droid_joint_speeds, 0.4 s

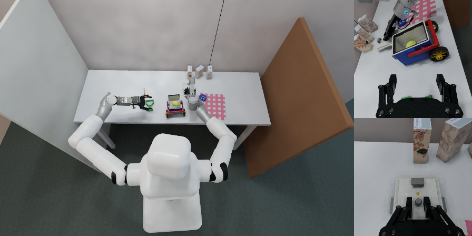R joints 55 27 -65 -67 76 19 -38, 708 -156 39, 86 1 -50, 1 -100 0, 21. L joints -86 52 103 -73 -54 -25 -51, 518 131 141, 18 -89 -43, -89 3 -45, 70. Camera -180 -25 1245, 46 -2 -89, -3 -100 1

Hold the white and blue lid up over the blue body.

[0.01, -0.01, 0.00, 0.01, -0.01, -0.01, 0.00, 1.00, 0.00, 0.00, 0.00, 0.00, 0.00, 0.00, 0.00, 0.03]
